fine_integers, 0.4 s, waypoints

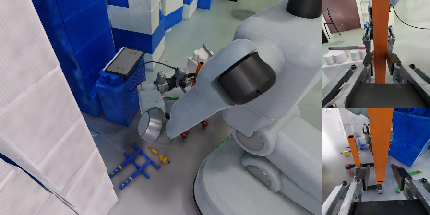R 369 -170 269, 28 86 -43, 96 -27 9, 47. L 371 -151 290, -26 -96 -5, -96 27 -10, 24. Camera -143 566 1000, 50 -44 -75, -66 -75 0
36854,-16966,26935,-17575,-14174,-11931,4689,37078,-15090,29045,9832,-14250,10633,2387

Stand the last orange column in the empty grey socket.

37161,-15815,26311,-17581,-14190,-11921,4315,37059,-15078,29028,9834,-14262,10631,0
